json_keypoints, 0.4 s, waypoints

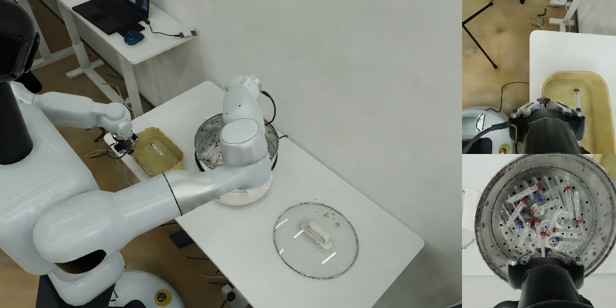R 634 -4 198, 23 13 -96, -6 99 12, 10. L 335 350 48, 14 27 -95, 99 -1 14, 4. Camera 6 -626 1153, 43 49 -76, 75 -67 0
{"right": {"points": [606.2, -20.1, 313.8, 634.6, -18.8, 196.3, 632.8, 10.7, 199.9]}, "left": {"points": [318.3, 318.4, 162.2, 346.8, 350.0, 49.4, 323.4, 350.4, 46.1]}}

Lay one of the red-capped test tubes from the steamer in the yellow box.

{"right": {"points": [588.3, 24.5, 372.8, 598.9, 69.6, 261.7, 604.6, 86.5, 270.9]}, "left": {"points": [318.4, 318.1, 161.9, 345.0, 349.7, 48.8, 325.2, 350.0, 46.0]}}
